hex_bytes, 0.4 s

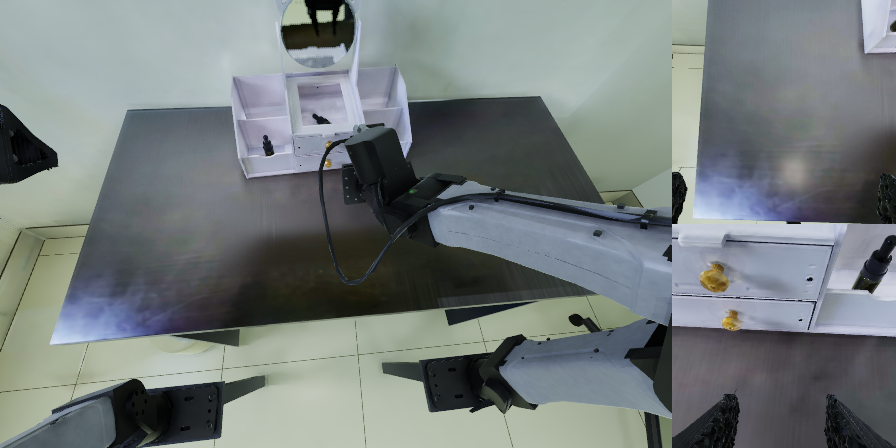R 66 454 342, -14 64 76, 98 0 18, 45. L -345 243 188, -5 86 50, 99 0 11, 94. Camera 568, 4 90 44, 100 -4 0

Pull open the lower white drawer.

7216B795C7F98097C7881800800800800800800000
